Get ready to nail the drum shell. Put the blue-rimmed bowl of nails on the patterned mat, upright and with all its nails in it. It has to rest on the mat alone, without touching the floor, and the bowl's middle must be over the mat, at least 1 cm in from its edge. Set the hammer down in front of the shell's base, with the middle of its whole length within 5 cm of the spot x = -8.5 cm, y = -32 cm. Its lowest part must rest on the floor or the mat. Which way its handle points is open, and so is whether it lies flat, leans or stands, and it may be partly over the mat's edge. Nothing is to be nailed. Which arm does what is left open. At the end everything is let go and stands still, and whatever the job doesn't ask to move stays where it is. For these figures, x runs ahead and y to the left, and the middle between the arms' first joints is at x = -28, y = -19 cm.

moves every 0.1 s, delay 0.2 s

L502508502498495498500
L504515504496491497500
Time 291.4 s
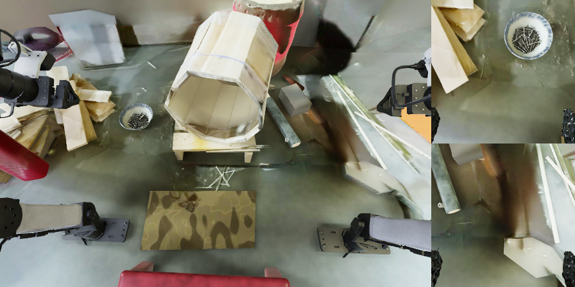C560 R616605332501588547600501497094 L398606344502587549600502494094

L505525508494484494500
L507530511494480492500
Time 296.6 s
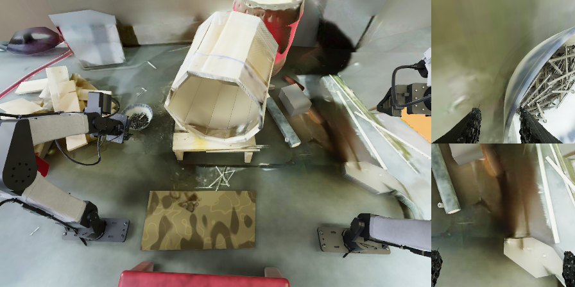C560 R616605332501588547600501497094 L415675367515588546522452585031

L496500501
L496500500
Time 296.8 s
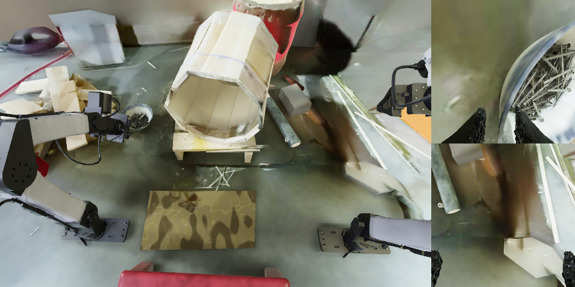C560 R616605332501588547600501497094 L415675368515587547522451585025

L496500500
L497499500500499501490
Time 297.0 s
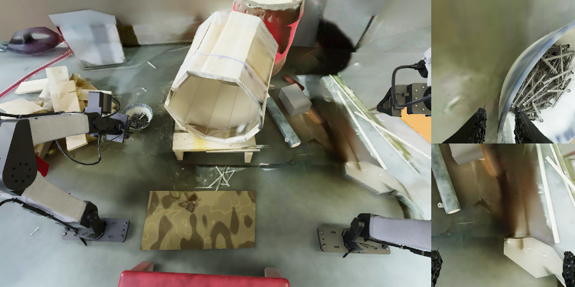C560 R616605332501588547600501497094 L415675368514587547522451585024

L498498500500499500490
L499498500500499500480
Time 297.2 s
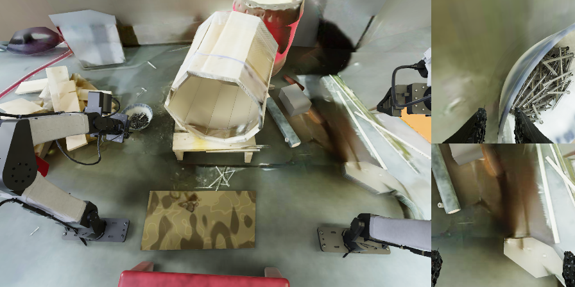C560 R616605332501588547600501497094 L414675368513587547522451585022

L499498500500500500485
L499499499499500500495
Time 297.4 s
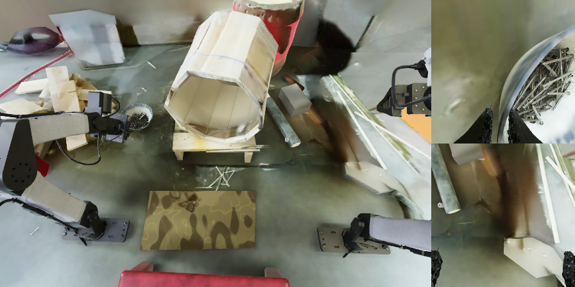C560 R616605332501588547600501497094 L414675368513587547522451584011

L499499499499500500495
L499499499499500500495
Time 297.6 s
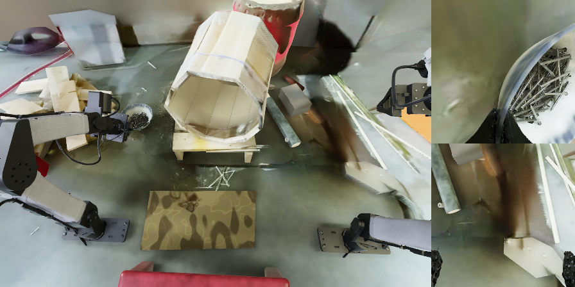C560 R616605332501588547600501497094 L414675368513587547522451584006

L499492498
L499485498
L498472495
L498460493
L497456492
L498454498504500499495
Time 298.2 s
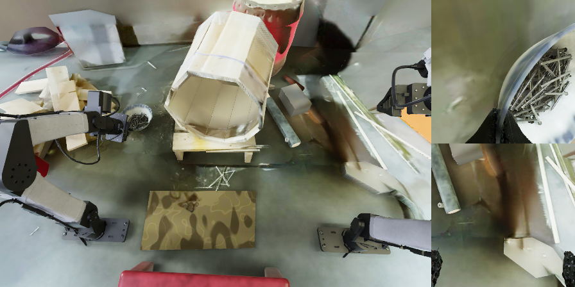C560 R616605332501588547600501497094 L414674367513589544522454586006

L499458509508500499495
L501461517511500499495
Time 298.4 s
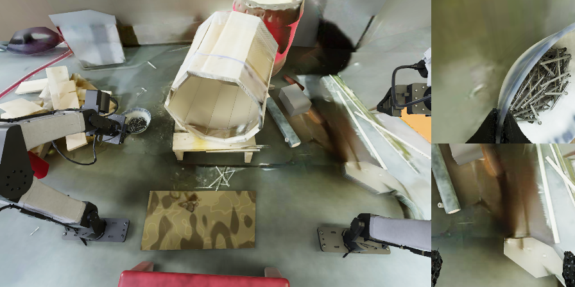C560 R616605332501588547600501497094 L414672362512591539522460589006

L501463522513500498495
L501463524514500498495
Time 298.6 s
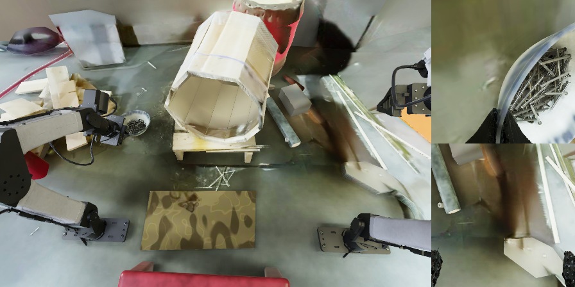C560 R616605332501588547600501497094 L413671359512593536522463590006

L501462526515500498495
L502462526515500498495
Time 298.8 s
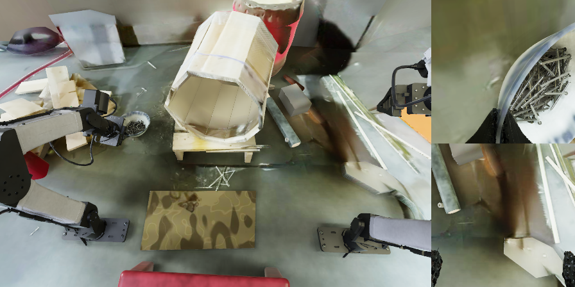C560 R616605332501588547600501497094 L413672359511593535522464591006

L502465525514500498495
L502476518511501498495
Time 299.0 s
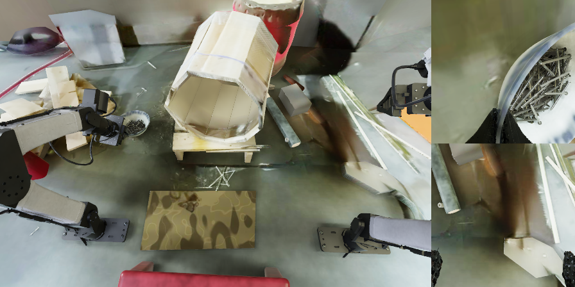C560 R616605332501588547600501497094 L413669360511592537522462590006

L502489511506501499495
L502499505
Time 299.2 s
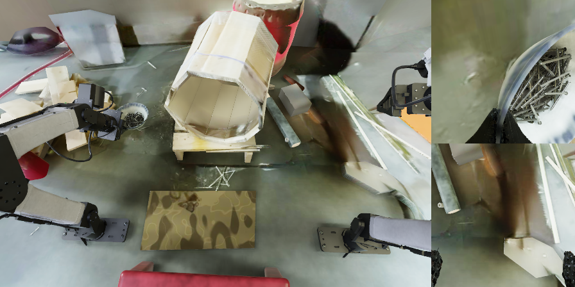C560 R616605332501588547600501497094 L413664363512589543522455587006

L501501503
L501501503
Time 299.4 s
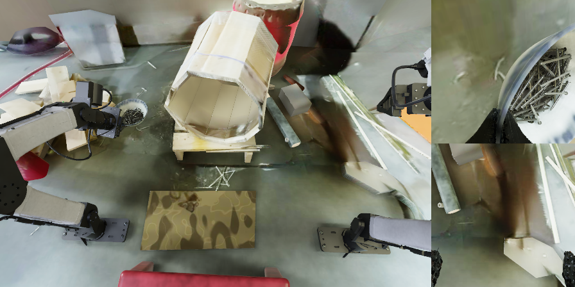C560 R616605332501588547600501497094 L413662364512588545522453586006

L501501503
L501502502
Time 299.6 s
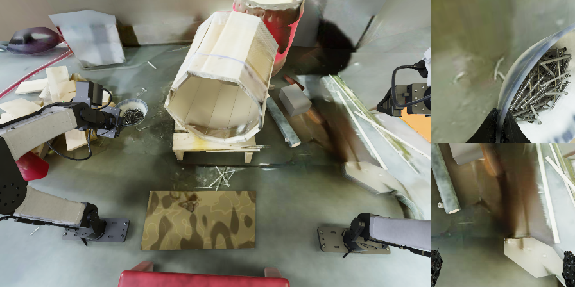C560 R616605332501588547600501497094 L413662364512588546522453585006

L501502501
L501503500
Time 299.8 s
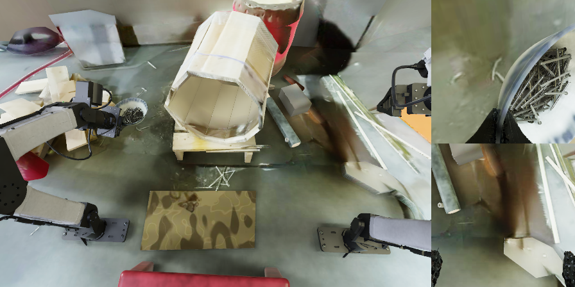C560 R616605332501588547600501497094 L414661365512588547522452585006

L501503499
L501503499
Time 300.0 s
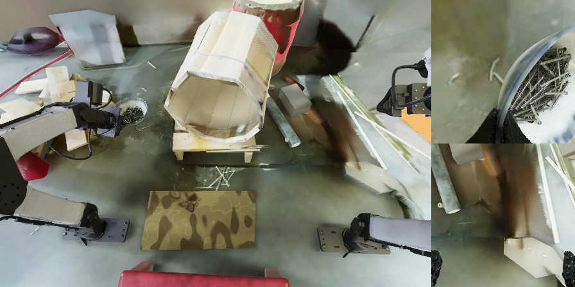C560 R616605332501588547600501497094 L414661365512587547522451585006

L501503498
L501503498
L502503490499505499495
L502504482499510499495
L504503467499517499495
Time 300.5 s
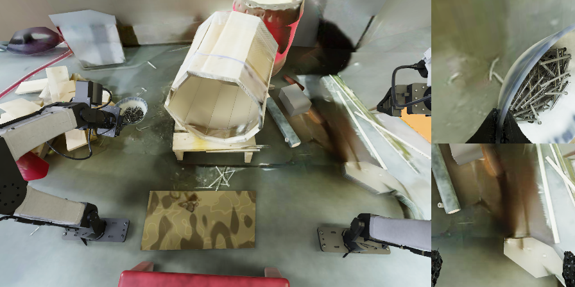C560 R616605332501588547600501497094 L414661365512587547522451584006

L504501454499522498495
L506496448499526498495
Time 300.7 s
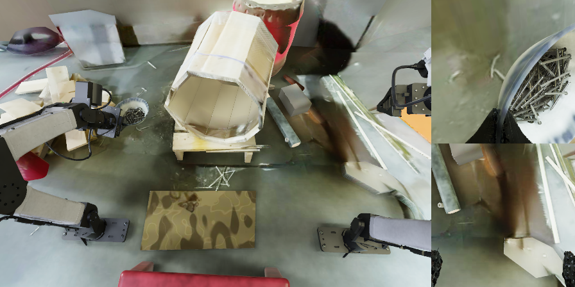C560 R616605332501588547600501497094 L414662364515587546526451583006

L509496445498529497495
L513501441497530497495
